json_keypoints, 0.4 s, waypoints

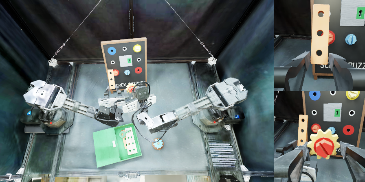R 49 -1 303, 89 35 -28, 34 -94 -10, 53. L 121 110 192, 94 17 -31, 17 -99 -3, 30. Camera -286 -20 962, 44 -1 -90, -1 -100 0
{"right": {"points": [-58.3, -43.5, 336.8, 36.4, 33.1, 306.8, 61.1, -35.2, 299.4]}, "left": {"points": [8.4, 90.0, 229.3, 124.9, 85.5, 191.6, 116.6, 134.7, 193.0]}}

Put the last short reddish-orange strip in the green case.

{"right": {"points": [-91.1, -68.3, 299.9, 9.9, -8.9, 269.5, 20.4, -38.3, 263.5]}, "left": {"points": [-45.9, 87.0, 234.1, 64.5, 90.2, 186.2, 62.3, 110.1, 186.7]}}
